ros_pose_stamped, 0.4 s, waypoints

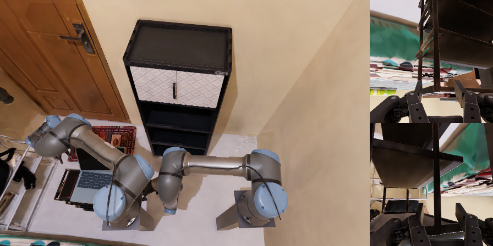R 146 351 480, -24 87 -42, -96 -27 1, 51. L 362 811 521, -79 -24 -57, 30 -96 0, 51. Camera -137 40 1870, 51 -3 -86, -2 -100 2
right_pose: {position: {x: 0.1462, y: 0.3513, z: 0.4798}, orientation: {x: -0.671, y: 0.512, z: 0.428, w: 0.323}}
right_gripper: {position: 0.0507}
left_pose: {position: {x: 0.3622, y: 0.8113, z: 0.5206}, orientation: {x: 0.876, y: 0.134, z: -0.459, w: 0.068}}
left_gripper: {position: 0.0513}

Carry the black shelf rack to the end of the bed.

right_pose: {position: {x: 0.1484, y: 0.3445, z: 0.5037}, orientation: {x: -0.671, y: 0.511, z: 0.429, w: 0.324}}
right_gripper: {position: 0.0508}
left_pose: {position: {x: 0.3702, y: 0.8126, z: 0.5421}, orientation: {x: 0.876, y: 0.133, z: -0.459, w: 0.068}}
left_gripper: {position: 0.0507}
